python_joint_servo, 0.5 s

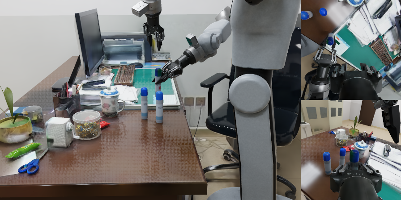R joints -18 43 -68 125 53 -17 35, 381 60 138, 60 64 -48, 77 -62 13, 24. L joints -70 -63 118 -115 109 -5 -21, 416 -15 270, 14 -50 -86, 90 -29 32, 46. Camera -62 1186 488, 36 -87 -34, -92 -38 -1
right.servo_j([-0.321, 0.749, -1.181, 2.173, 0.933, -0.291, 0.606])
right.gripper.move(0.024)
left.servo_j([-1.219, -1.104, 2.068, -2.012, 1.902, -0.082, -0.371])
left.gripper.move(0.046)

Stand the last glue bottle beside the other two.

right.servo_j([-0.443, 0.816, -1.182, 2.017, 0.859, -0.099, 0.475])
right.gripper.move(0.000)
left.servo_j([-1.219, -1.102, 2.071, -2.014, 1.903, -0.084, -0.370])
